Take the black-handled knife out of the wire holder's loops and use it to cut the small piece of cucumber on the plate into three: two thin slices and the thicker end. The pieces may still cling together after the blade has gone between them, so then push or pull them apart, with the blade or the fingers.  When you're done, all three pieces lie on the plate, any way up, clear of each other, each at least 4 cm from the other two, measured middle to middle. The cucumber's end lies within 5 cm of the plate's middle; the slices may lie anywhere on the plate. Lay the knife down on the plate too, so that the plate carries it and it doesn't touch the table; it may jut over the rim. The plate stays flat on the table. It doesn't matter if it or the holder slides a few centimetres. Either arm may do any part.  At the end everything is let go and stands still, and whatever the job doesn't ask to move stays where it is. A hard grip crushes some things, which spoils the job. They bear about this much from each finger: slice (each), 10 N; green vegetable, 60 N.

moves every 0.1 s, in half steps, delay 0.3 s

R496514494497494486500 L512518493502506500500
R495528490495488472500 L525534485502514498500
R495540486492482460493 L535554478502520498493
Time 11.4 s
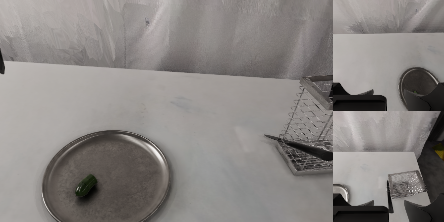C538 R578540340501563578600498501074 L431555339500568573600501499075

R497552480490480453493 L541564474502524498493
R503554480489482449494 L545564478502526498495
R507550482491482447500 L545558482504526498500
R507548486493482446494 L545554484506528498494
R509548488493482446500 L545554484508528498500
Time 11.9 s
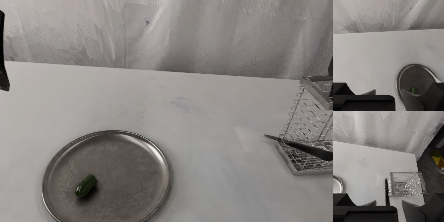C538 R575543338502564577599486509062 L434561336505567574600500493064

R509548490493482446495 L545556482508528498495
R508550492493482446500 L545558480508526498500
R506554494493482446495 L545556482508526498500
R504558494493480446500 L545556482506526498500
R504558498493482446500 L543554482506526498494
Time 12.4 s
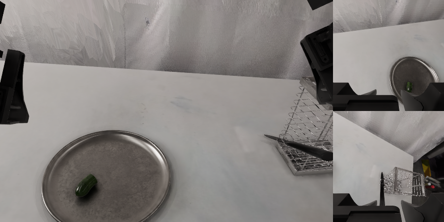C538 R573553335511567574586456526057 L443573331518566573597499477059

R504558498491482445500 L543556480508526498494
R504554500493482446494 L543556478508528498495
R504552500493480446494 L543556478508528498500
R504554498493480444494 L545556480508528498494
R502556500493480444500 L545556480508526498500
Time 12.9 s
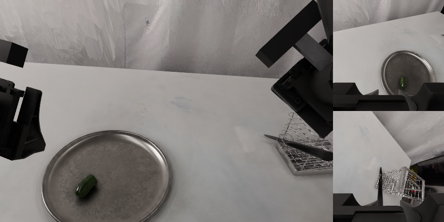C538 R571562334519565573567437539054 L450583327528564572594498465049

R504558500493480446494 L545558482508526498495
R506558502495480446500 L543560486506526498500
R508538502498488460500 L528546493504518498500
R510534505498486460500 L524542499504512498500
R512530507500486462500 L522536505504508498500
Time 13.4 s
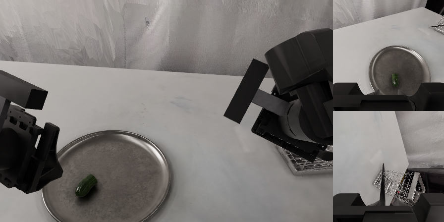C538 R570574334528562573536422552042 L458594323541560568586499449044

R512530503498488466500 L520536503502508500500
R512532501496490470495 L514536501
R512526503497492474495 L508530500
R512524503499492478500 L506528500
R512526499497492478500 L504530496
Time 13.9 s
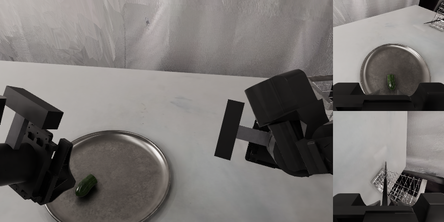C538 R571581335534557575514418556040 L463601324546559567583499444042

R512526497497494480500 L504532494
R512524497497496482500 L504532492
R514524497495496482500 L502532492
R514522495495496484500 L503530490
R514516493497498486500 L501526488
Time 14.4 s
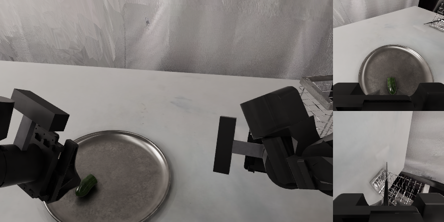C538 R571585337535554576504418556036 L464603326546557567582500443042

R513514489497500488500 L499524486
R513512489497500490500 L497522486
R513512489496502492500 L495524484494500504500
R513514487494502492500 L495526484494500504500
R513514487494502492500 L495522486494500504500
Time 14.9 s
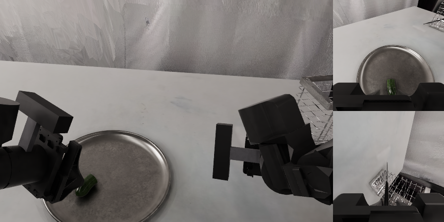C538 R571586338535552578499417556036 L465604327547557568582500443042

R513514487494500492500 L497514490
R509508490496500494500 L498504498
R504502496
hold
hold
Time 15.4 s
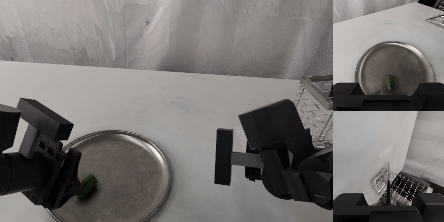C538 R572588336537552577496418558036 L464607325546559566582500443042

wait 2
R506502506 L510508501500490500500
R513506513504500502500 L520518499500480500500
R525508515 L522522505500480498500
R531512516 L511516515500482496500
R525510515 L501504528504484496500
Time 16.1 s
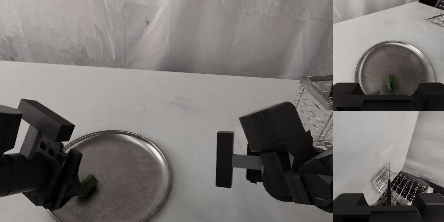C538 R573588336538552577495418557036 L465608325545559567582501443042

R515508517500494504500 L502496530506488496500
R509508515500492504500 L507494528506492494500
R503510510498492504500 L507490524506494494500
R504510508498494504500 L509488524506496494500
R506510508498494504500 L511488525504496494500
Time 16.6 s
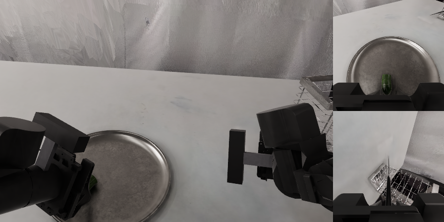C538 R579589338541550576496417556036 L468613324541562567585501448042

R510512509498494504500 L511492527504498494500
R508512506498494504500 L511490527504496494500
R502512506498494504500 L511486525504498494500
R496508506498494504500 L509484520504498496500
R494508504498496504500 L507484518504498496495
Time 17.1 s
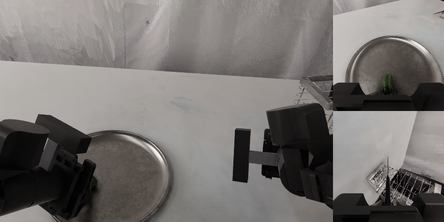C538 R582589340540550577496417556036 L468615325540561568586501449042

R496508502498496504500 L509484518504498496495
R496508502498496504500 L507486518504498496500
R496506502 L505488516
R498504500 L504494508
hold
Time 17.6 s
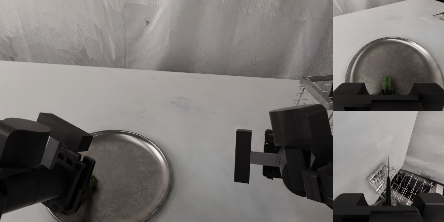C538 R582590340539550577496417556036 L469614327540560569586501449036

hold
R502500498500500500495 L498500500500500500495
R500500500500500500495 L500500500500500500495
R500500500500500500495 L500498500500500500495
hold
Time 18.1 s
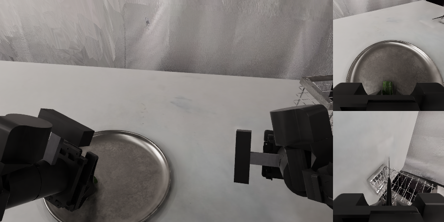C538 R582590340537551577496418557036 L469613328541559570586500449036

hold
hold
hold
hold
hold
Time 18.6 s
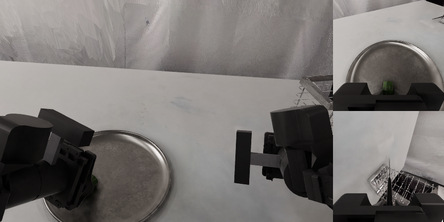C538 R582591340537552577496418557030 L469613328541559570586500449029

R500498500500500500495 L500500500500500500495
R500498500500500500495 L500500500500500500495
L500500500500500500494
hold
hold
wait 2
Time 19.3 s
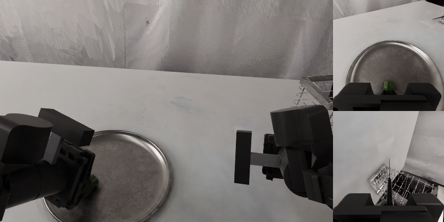C538 R582591340537552577496418557024 L469613328541559570586500449023

hold
R500498500500500500495 L500500500500500500495
R500498500500500500495 L500500500500500500495
R500498500500500500494 L500500500500500500494
R500500500500500500494 L500500498500500500494
R500500500500500500494 L500500498500500500495
R500500500500502500494 L498500498500500500495
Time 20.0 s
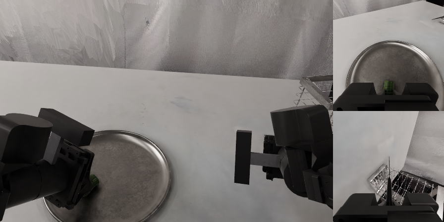C538 R582590340537551577496418557017 L469613328541559570586500449018

R500500500500502500495 L498500500500500500507
R500500500500502500495
R500500500500500500507
hold
hold
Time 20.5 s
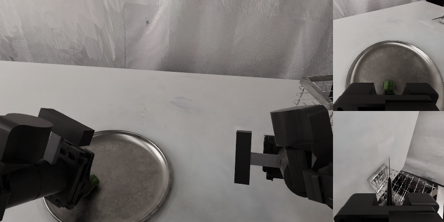C538 R582591340537552577496418557015 L469613328541559570586500449017

hold
R500500500500500500490
hold
hold
hold
hold
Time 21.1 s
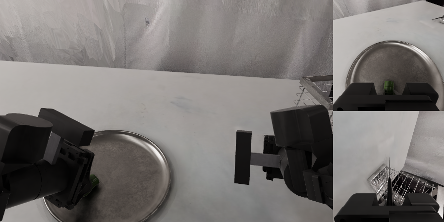C538 R582591340537552577496418557015 L469613328541559570586500449017

R501488484
R502476466
R505460440
R508452422
R509446410
R513446405500506498490
R517452405498508496490
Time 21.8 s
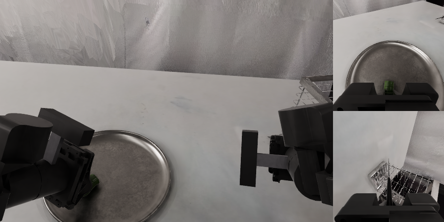C538 R582586335536552578496418557014 L469613328541559570586500449017

R521460407496508494490
R524460425492510492490
R525454445489508489490
R518442469491508489490
R507430482494506492490
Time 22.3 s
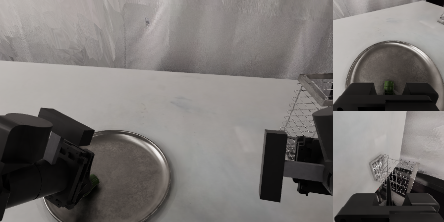C538 R582573320533549581498415553014 L469613328541559570586500449017

R475466489492502508490
R448502489487500521490
R448524489485500523490
R440538491484500531490
R430540490484500539490
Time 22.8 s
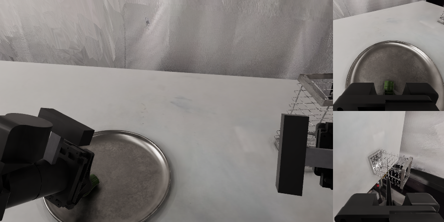C538 R581562316534552578499417556014 L469613328541559570586500449017

R432532496488500537490
R422532498488498541490
R418536498486498545490
R426532498488498539490
R418534500488496543490
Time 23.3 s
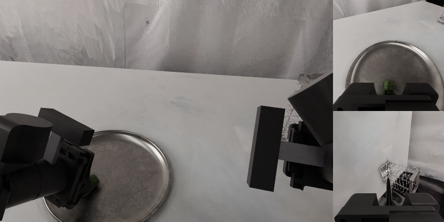C538 R570568314523565573511424564014 L469613328541559570586500449017

R410534501488496545490
R416526504490496542490
R406524507490496546490
R400526507489496552490
R409522509492496546490
